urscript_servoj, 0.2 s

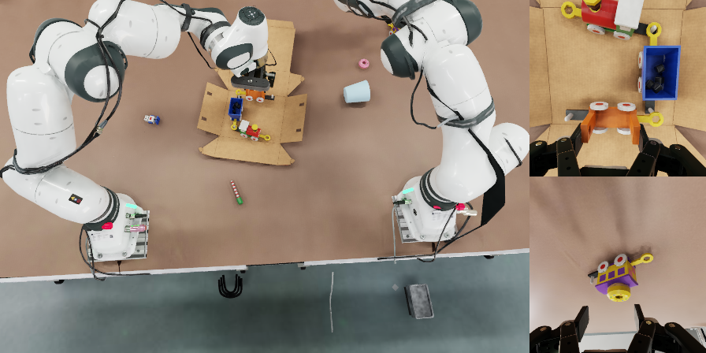R joints 33 55 -29 -73 -16 103 -60, 677 -520 117, -15 -67 -72, 98 -21 -1, 60. L joints -31 36 -23 -102 20 134 129, 425 26 79, 1 1 -100, 21 98 1, 67. Camera -255 16 1139, 31 0 -95, -6 -100 -1
servoj([0.5780, 0.9527, -0.5058, -1.2729, -0.2764, 1.8048, -1.0480]) # right
rq_move(83) # right
servoj([-0.5340, 0.6331, -0.3939, -1.7869, 0.3412, 2.3471, 2.2489]) # left
rq_move(63) # left

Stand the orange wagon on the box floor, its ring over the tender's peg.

servoj([0.5729, 0.9894, -0.5056, -1.2234, -0.2939, 1.7919, -1.0522]) # right
rq_move(81) # right
rq_move(180) # left
